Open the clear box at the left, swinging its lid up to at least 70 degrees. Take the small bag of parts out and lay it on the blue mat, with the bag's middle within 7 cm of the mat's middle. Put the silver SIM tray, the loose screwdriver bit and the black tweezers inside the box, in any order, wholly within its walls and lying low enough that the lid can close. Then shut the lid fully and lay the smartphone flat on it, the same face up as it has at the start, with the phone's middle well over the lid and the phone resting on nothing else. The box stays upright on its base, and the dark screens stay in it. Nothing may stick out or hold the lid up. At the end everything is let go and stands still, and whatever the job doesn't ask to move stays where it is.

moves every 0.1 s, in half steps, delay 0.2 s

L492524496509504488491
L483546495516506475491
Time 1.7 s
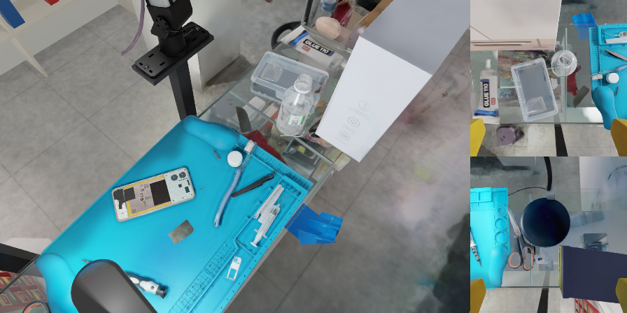C563 R413562224538587468435500424094 L525565360536589471435501424094

L476564496524508469486
L478564502528506465490
L491548507523502471495
L496552508526500472489
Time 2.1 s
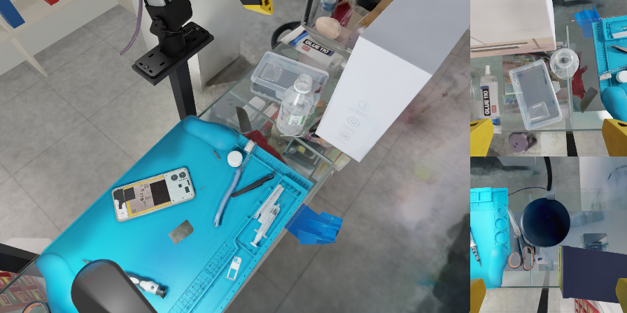C563 R413562224538587468435500424094 L522575357543586474431513429079

L497556502527500466489
L494548505523500471495
L496550508525498470489
L498550504523500464489
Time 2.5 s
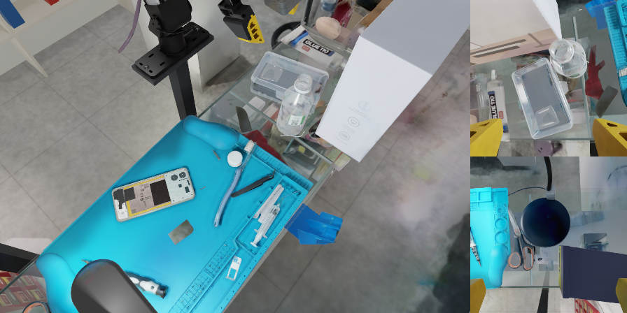C563 R413562224538587468435500424094 L519589356554582483430533437067

L497542505521500471495
L498546507523498471490
L503548500524500469490
L498548501525500473495
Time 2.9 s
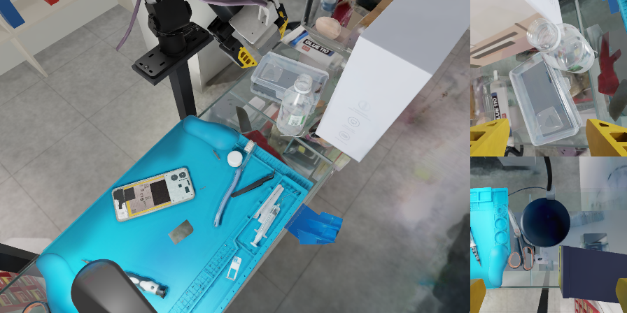C563 R413562224538587468435500424094 L518598355563577489432547444054

L502552506526500472493
L505548503524500469493
L505546506524502469500
L505524509517500476500
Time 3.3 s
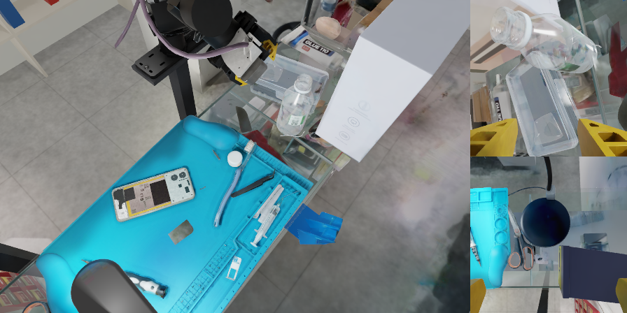C563 R413562224538587468435500424094 L517608353572570495437561452043

L510514510515500480500
L512510506512500480500
L509518505516502482500
L508516507516504485500
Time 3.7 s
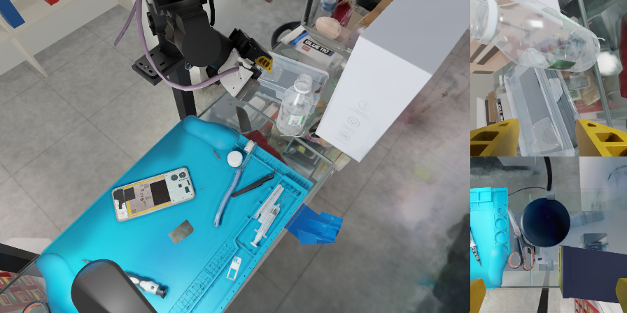C563 R413562224538587468435500424094 L518614353578563499443570457041

L508510507513504484500
L507508505512504486500
L504508505513504487500
L505510503514504489500
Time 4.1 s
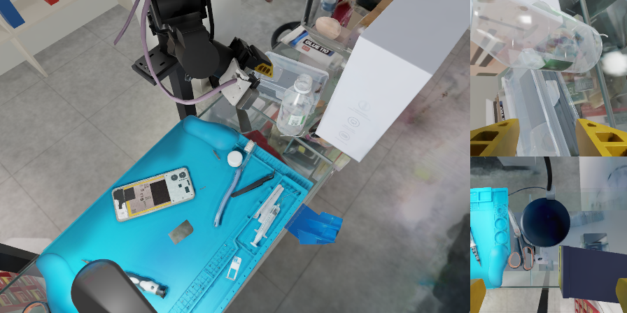C563 R413562224538587468435500424094 L519618354581558500447575461041

L505506503511502489500
L502502503511502491500
L502496503507502492500
L501492502505502493500
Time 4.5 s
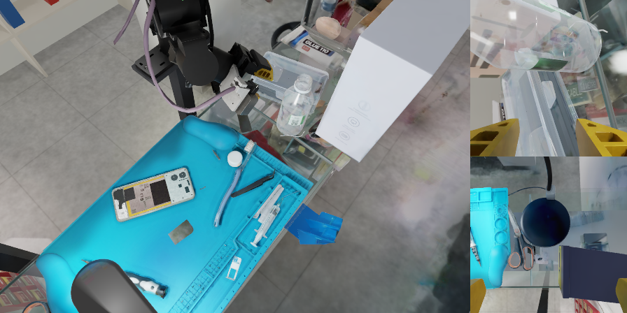C563 R413562224538587468435500424094 L519621354583555502449578465041

L501492502503500495500
L501492502503500495500
L500492500503500495500
L501492502503500495500
